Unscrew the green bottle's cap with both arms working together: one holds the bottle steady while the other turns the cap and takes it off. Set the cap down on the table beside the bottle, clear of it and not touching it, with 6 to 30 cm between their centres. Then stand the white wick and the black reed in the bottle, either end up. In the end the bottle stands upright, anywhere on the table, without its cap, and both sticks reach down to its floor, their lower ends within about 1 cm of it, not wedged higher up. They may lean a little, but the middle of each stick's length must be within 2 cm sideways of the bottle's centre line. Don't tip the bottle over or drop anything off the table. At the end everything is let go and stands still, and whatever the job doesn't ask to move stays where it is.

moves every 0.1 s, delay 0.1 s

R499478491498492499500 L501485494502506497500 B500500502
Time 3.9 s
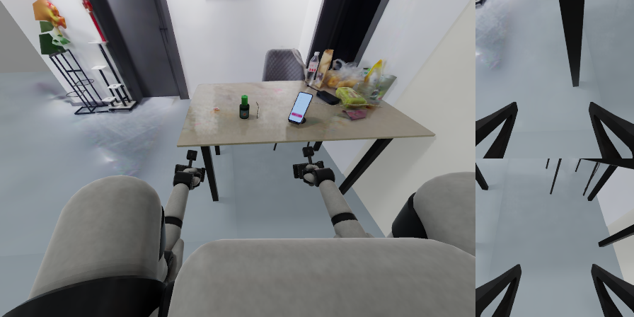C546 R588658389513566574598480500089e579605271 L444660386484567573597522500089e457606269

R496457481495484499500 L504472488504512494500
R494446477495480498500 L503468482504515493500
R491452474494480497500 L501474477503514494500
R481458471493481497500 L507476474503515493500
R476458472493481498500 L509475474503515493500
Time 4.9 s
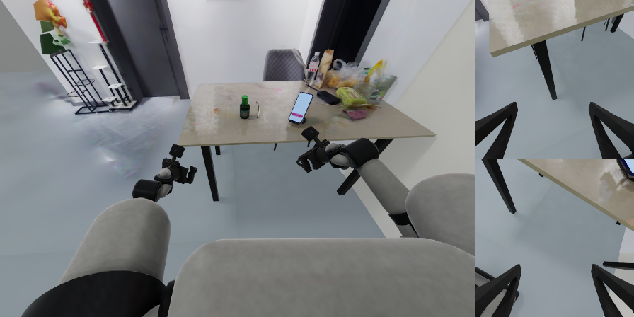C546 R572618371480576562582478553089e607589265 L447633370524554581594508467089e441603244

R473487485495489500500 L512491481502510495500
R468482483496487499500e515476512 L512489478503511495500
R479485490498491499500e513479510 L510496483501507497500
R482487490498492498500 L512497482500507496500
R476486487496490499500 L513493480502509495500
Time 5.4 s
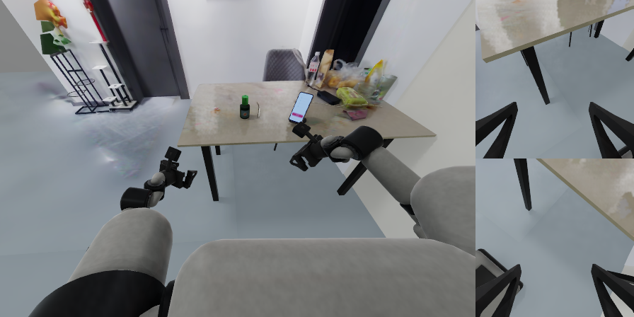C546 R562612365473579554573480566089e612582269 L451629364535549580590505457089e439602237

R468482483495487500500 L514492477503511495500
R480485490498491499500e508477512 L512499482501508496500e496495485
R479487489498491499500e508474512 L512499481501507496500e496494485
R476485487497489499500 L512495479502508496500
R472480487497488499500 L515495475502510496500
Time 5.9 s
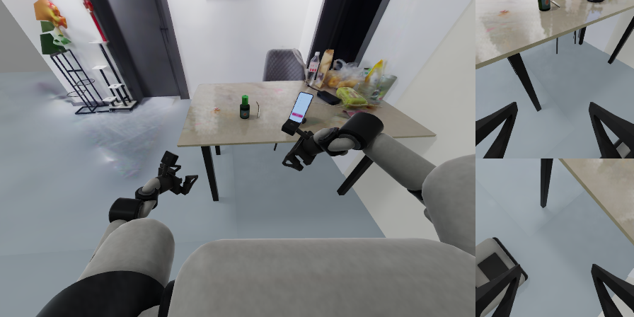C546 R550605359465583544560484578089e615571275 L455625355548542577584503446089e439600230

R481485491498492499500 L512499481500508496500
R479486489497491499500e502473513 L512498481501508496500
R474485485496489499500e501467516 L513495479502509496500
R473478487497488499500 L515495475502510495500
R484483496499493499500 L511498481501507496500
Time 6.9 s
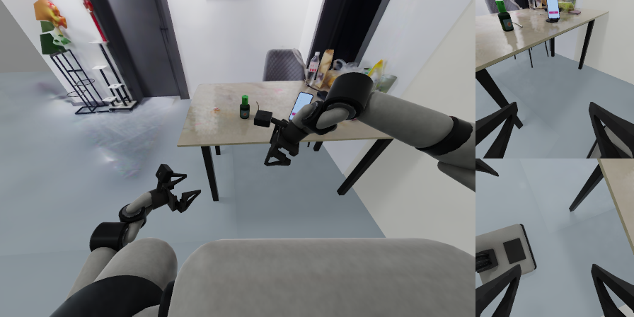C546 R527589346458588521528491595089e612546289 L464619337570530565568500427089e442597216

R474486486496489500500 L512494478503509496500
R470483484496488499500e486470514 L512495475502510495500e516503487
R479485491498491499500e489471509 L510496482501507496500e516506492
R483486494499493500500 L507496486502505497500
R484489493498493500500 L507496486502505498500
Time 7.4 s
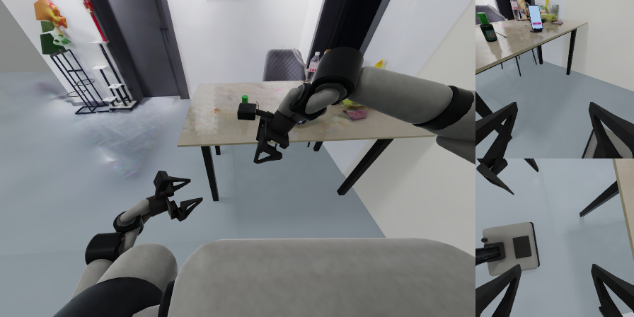C546 R517582341456589510514496599089e607536294 L468616329579523557559499419089e446597212

R483492492498493500500 L507497486501505498500
R486494494499495500500e491484504 L507497487501505498500
R489496495499496500500e493483502 L506497489501505498500e514506497
R492495496499497499500 L505498491500504498500e516508498
R492495496499496500500 L504499493501502498500
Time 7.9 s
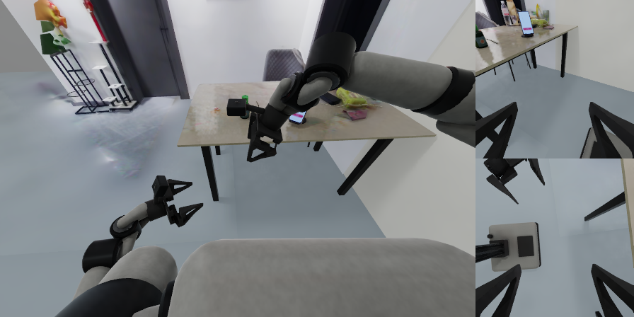C546 R511578338456590505505497600089e603530296 L470614324583519552553500415089e449598210

R491497494498496500500 L504499494501503499500
R492499495498497500500 L504500493500503499500
R493499496499497500500 L504500493500503499500
R495500496e496493501 L504500493e513506499
R498501498e497494500 L504500495e512506500
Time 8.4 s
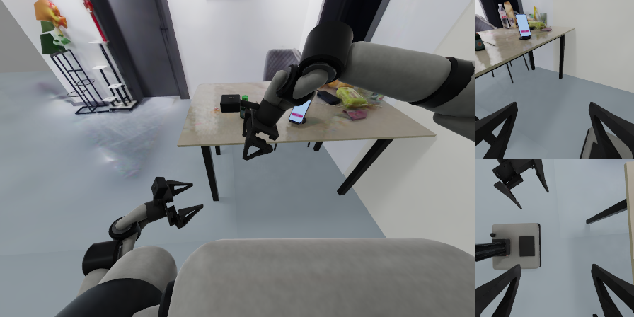C546 R508576337456590502501498600089e601528297 L471614323584518551551500414089e452599209

R498501499 L502500497
R499502500 L502501498
R499502500 L503501498
R499502499 L503501497
R499502499 L502501498
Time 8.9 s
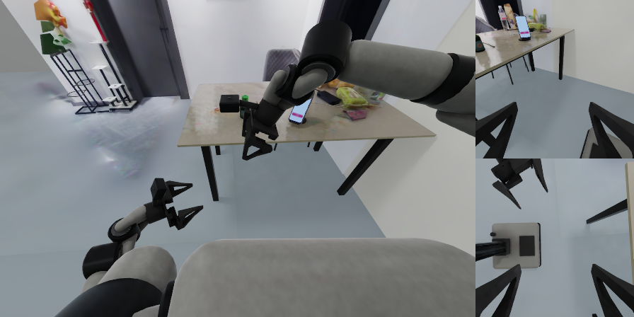C546 R508575337456590502500498600089e601526297 L471613322585517551551501414089e454600209

R499501499 L501501499
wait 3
B505499500
B510498500
B515498500
B518497499
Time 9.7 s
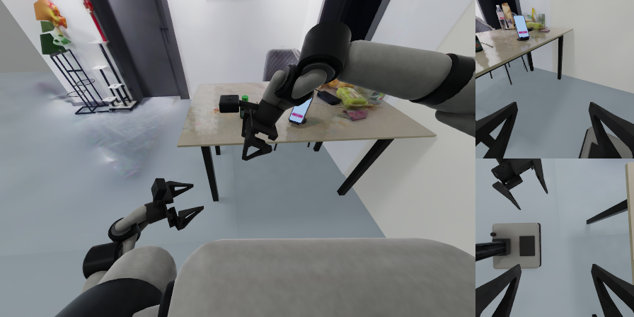C546 R507576337456590501500499600089e601526298 L472613322585517550550500414089e454600210

B519497500
B519497500
B519497500
B519497500
B519496500
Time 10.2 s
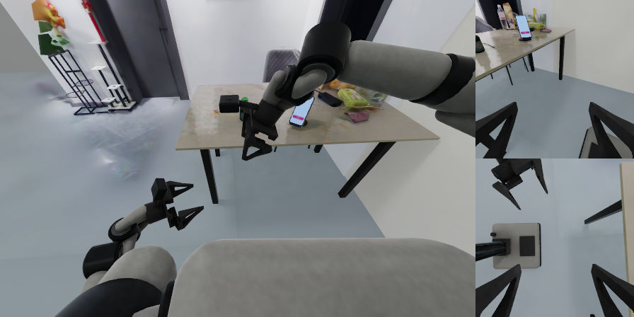C546 R505575334456590501500499600089e598526294 L469613319585517550550500414089e452600206

B519496500
B519496500
B519496500
B519497500
B519497500
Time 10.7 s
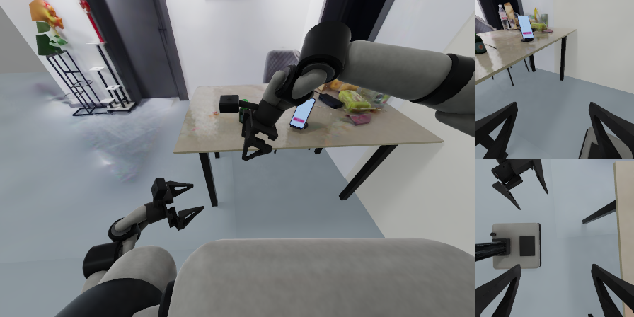C545 R503573334456590501500499600089e596523294 L467611319585517549550500413089e450597206

B519497500
B519496500
B519496500
B519496500
B519496500
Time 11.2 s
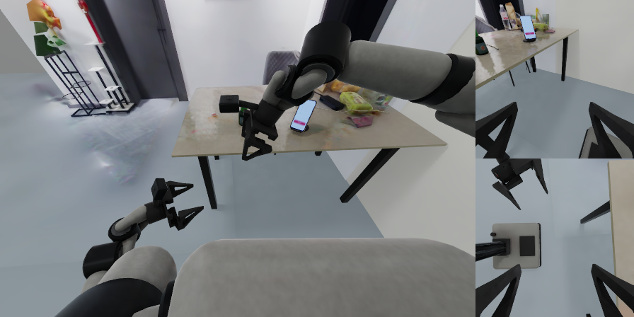C546 R503576330456590501500499600089e597526291 L468614315585517550551500414089e451600202

B519497500
B519497500
B519497500
B519496500
B519496500
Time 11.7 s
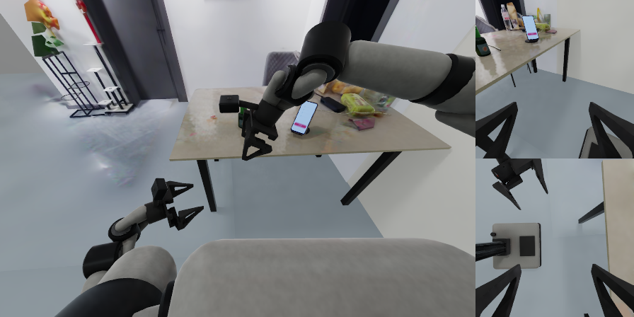C546 R505575331456590502501499600089e598525291 L469613316585517549550500413089e451599204

B519496500
B519496500
B519497500
B519497500
B519497500
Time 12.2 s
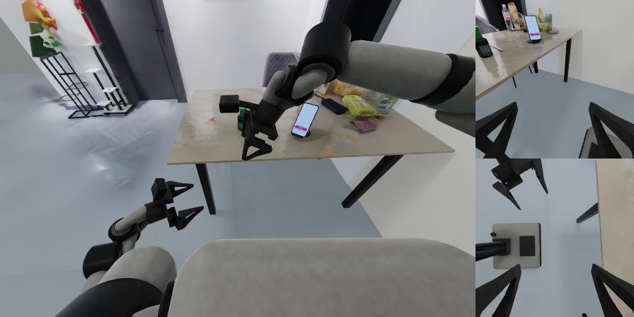C546 R504573333456590501500499600089e597524293 L468611318585517550551500414089e451598205

B519496500
B519496500
B519496500
B519496500
B519497500
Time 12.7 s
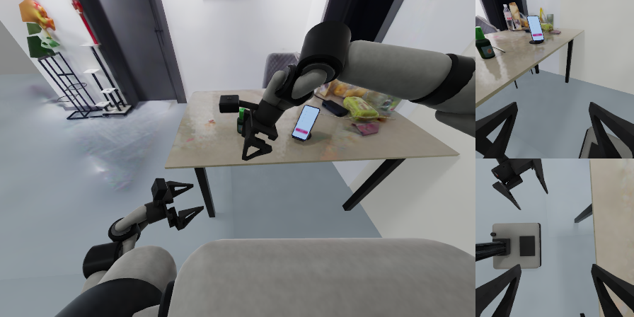C546 R502574330456590501500499600089e596525290 L467612315585517550550500414089e449599202

B519497500
B519497500
B519496500
B519496500
B519496500
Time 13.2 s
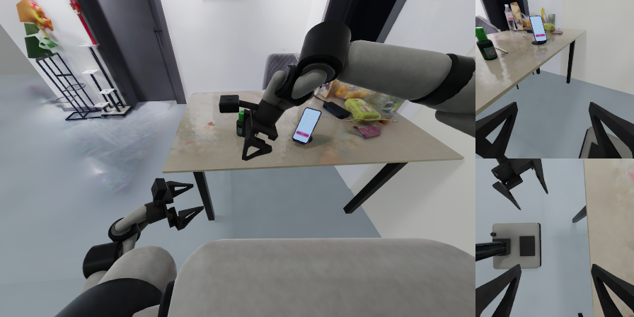C546 R505574334456590501500499600089e598525294 L469612319585517549550500413089e451599206

B519497500
B519497500
B519497500
B519496500
B519496500
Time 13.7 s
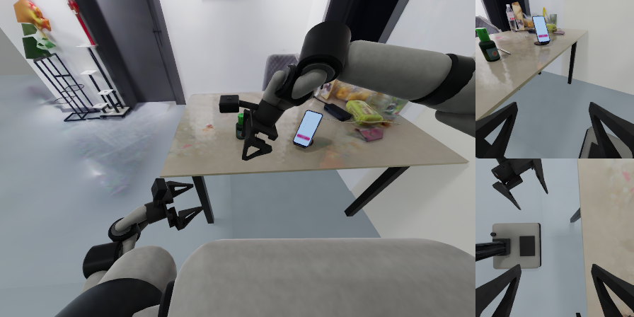C546 R503573332456590502501499600089e596523292 L467611318585517549550500413089e449597205

B519496500
B519496500
B519497500
B519497500
B519497500
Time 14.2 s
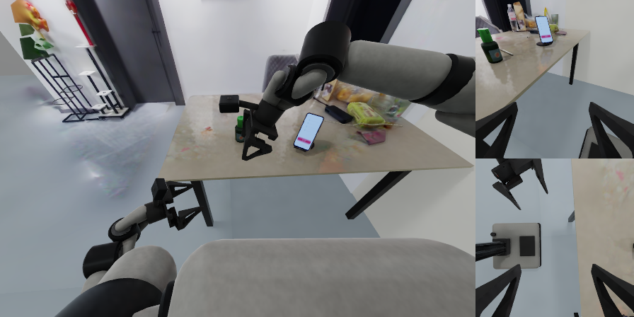C546 R503574334456590501501499600089e596524294 L467612320585517549550500413089e450598207

B519496500
B519496500
B519496500
B519496500
B519497500
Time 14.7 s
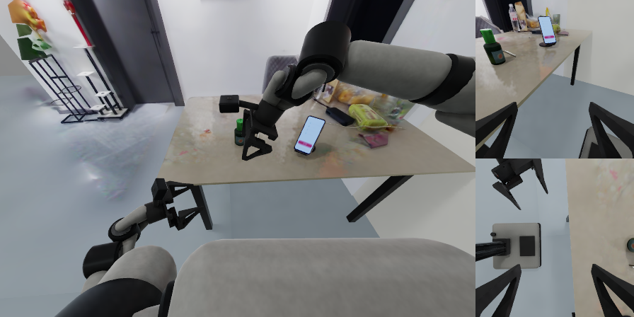C547 R500573332456590501500499600089e593524293 L464611318585517549550500414089e446598205

B519497500
B519497500
B519496500
B519496500
B519496500
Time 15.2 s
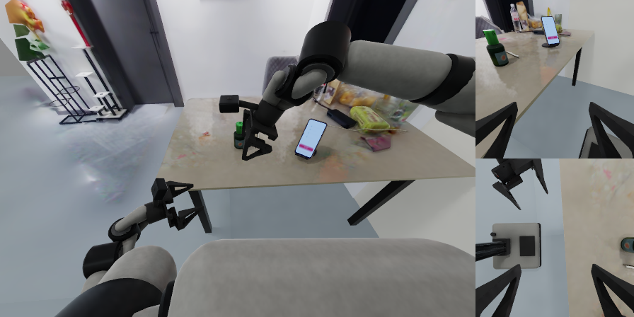C545 R508573334456590501500499600089e601524295 L472611319585517550550500414089e455598207

B519497500
B519497500
B519497500
B519496500
B519496500
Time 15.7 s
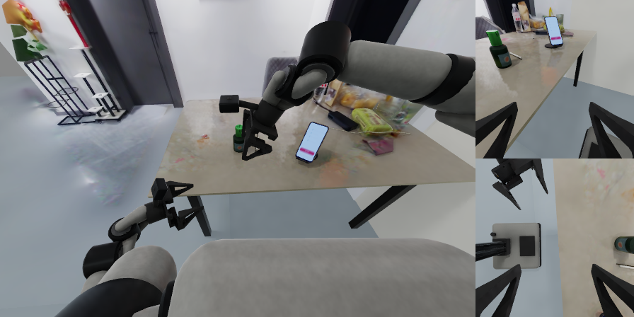C546 R504575334456590501500499600089e597525295 L468613319585517550551500414089e451599206

B519496500
B519496500
B519497500
B519497500
B519497500
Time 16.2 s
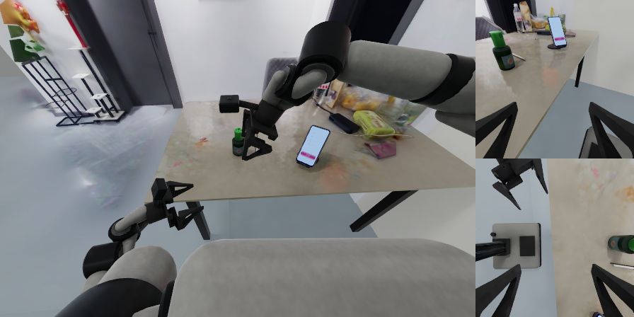C546 R506575331456590501500499600089e600526292 L471613316585517550551500414089e454600203

B519496500
B519496500
B519496500
B519497500
B519497500
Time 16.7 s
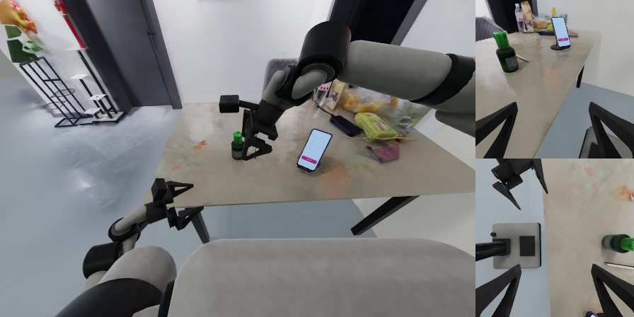C546 R506575337456590501499499600089e600525299 L471612322584517551551500414089e455599209

B519497500
B519496500
B519496500
B519496500
B519496500
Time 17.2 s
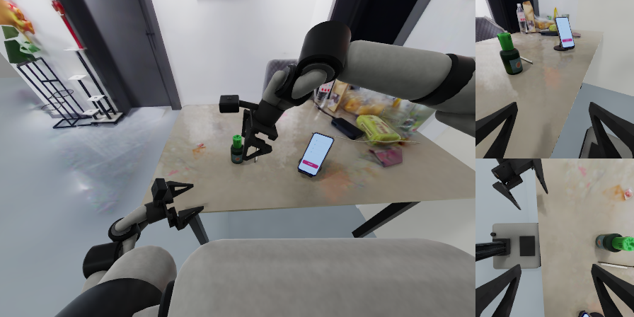C546 R502573333456590501500499600089e596523294 L466610319585517550550500414089e449597206

B519497500
B519497500
B519497500
B519496500
B519496500
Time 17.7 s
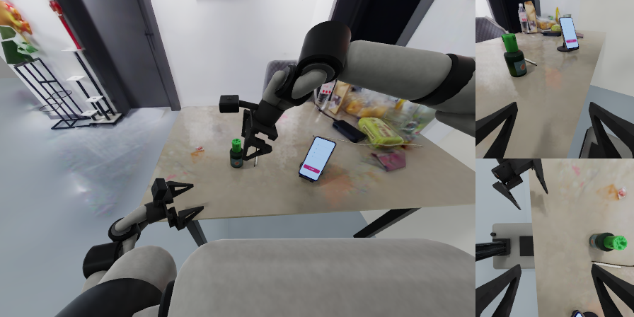C545 R506573332456590501499499600089e600524293 L471611316584517551552500414089e455597203

B519496500
B519496500
B519497500
B519497500
B519497500
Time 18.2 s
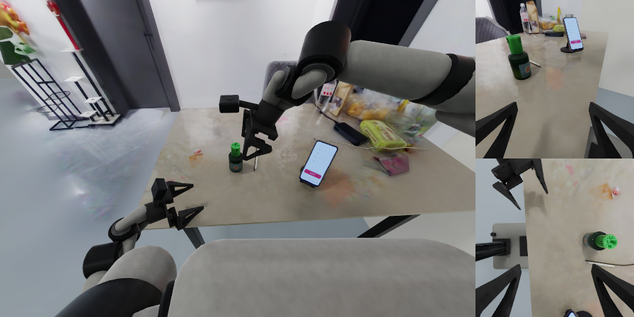C546 R506574333456590501500499600089e599525294 L470612318585517550550500414089e453599206

B519496500
B519496500
B519496500
B519497500
B519497500
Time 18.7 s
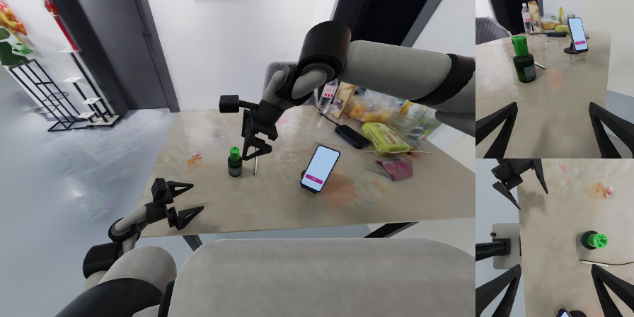C546 R505577338456590501500499600089e598528298 L469615323585517550550500414089e452601210

B519497500
B519496500
B519496500
B519496500
B519496500
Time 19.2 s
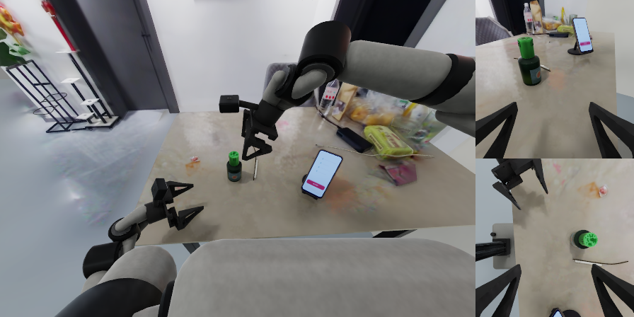C545 R503574333456590501500499600089e596525294 L467612319585517550550500414089e450599206

B519497500
B519497500
B519497500
B519496500
B519496500
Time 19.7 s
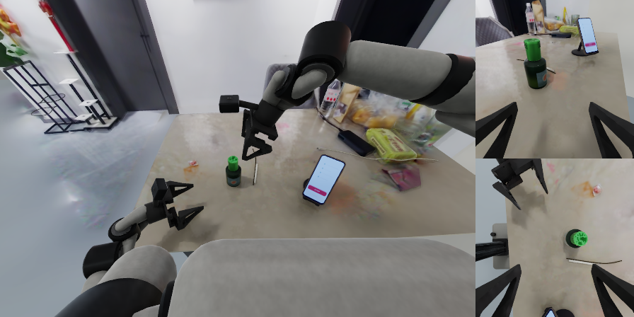C546 R504576332456590501500499600089e597527293 L468614317585517550550500414089e451601205

B519496500
B519496500
B519497500
B519497500
B519497500
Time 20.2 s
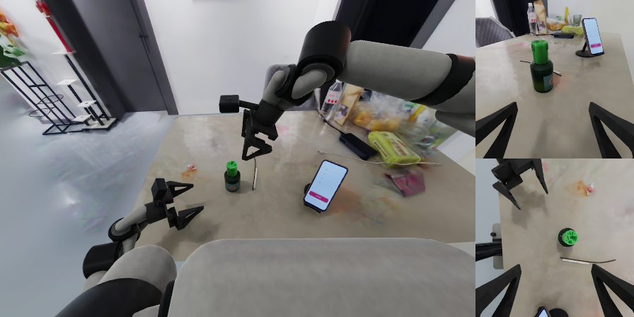C545 R503573332456590501500499600089e596524293 L467611317585517550551500414089e450598204

B519497500
B514497500
B509497500
B505498500
hold
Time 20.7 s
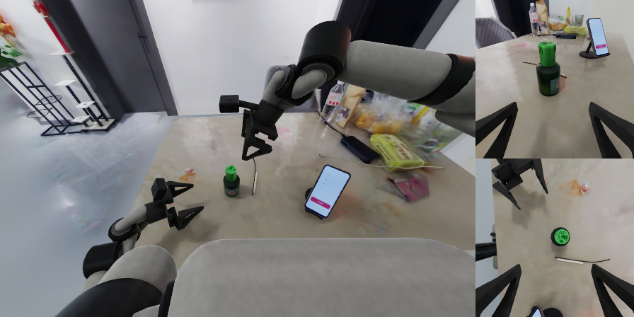C546 R505576331456590502501499600089e597527290 L469614317586517549549500413089e450601204

hold
hold
hold
R495511502500500493471 L508506506501500499500
R490521504500500487471 L515512512501500498500
R485524503500499484485 L517514516502499497500
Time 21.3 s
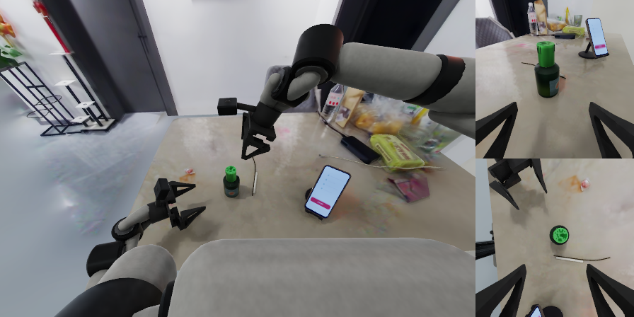C546 R504579332462592501502499600068e594526292 L472615317587516547548500412089e450601205

R484520504500499484500 L513513519502497498500
R486519504501499485500 L512512518502498498500
R487516503501499488500e463486510 L509510516502498499500e504508513
R490513502500499491500e469486506 L507508514502497499500e505507510
R494504504502499495500 L503503510502497499500
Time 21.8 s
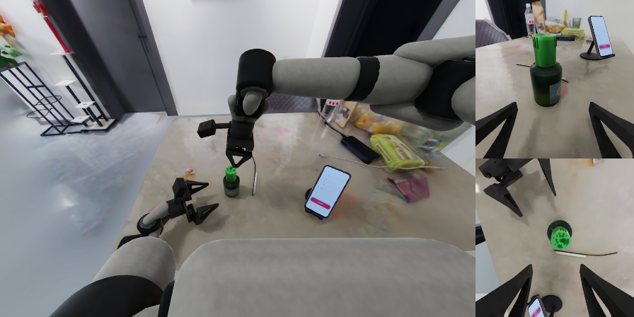C546 R499591333486599499502501600060e576524301 L480622323588512546546499411089e450604210

R494504503501499496500 L501504509501497499500
R496507502501500494500 L502505509
R497508502501500494500 L503505508
R496506501501500495500e483488499 L501504508502498499500
R497506502500500495500e483486498 L501504508502498499500
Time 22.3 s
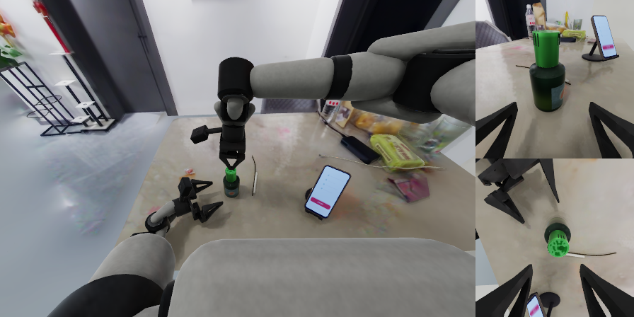C546 R496594334494600500501501600060e567522303 L483623326588510546547500412089e451606213

R496504504501499496500 L502504508
R495503502501499496500 L502503508
R498503501 L500502507501497500500
L498501505501497500500
R502500501e499495498 L497501503
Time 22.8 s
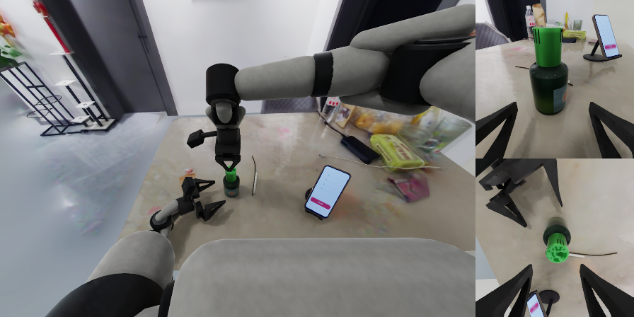C546 R494596334500600500501500600060e561519303 L484625328588509546547500411089e451606215

R503500502e499495498 L497501503
R501499502 L497501503
L498501503
L498501502
hold
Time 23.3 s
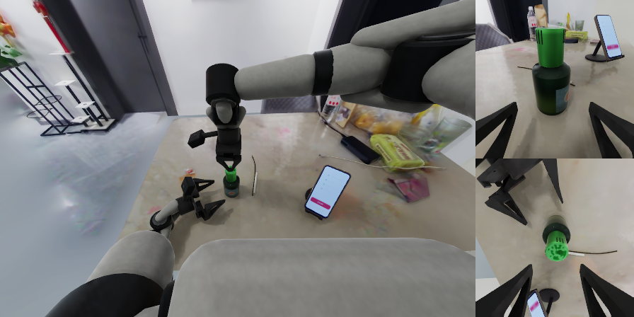C546 R495596334501600500501500600060e561518302 L484625328587509548548501412089e451607215

hold
hold
hold
R500510500 L509501506
R501519500 L517502511
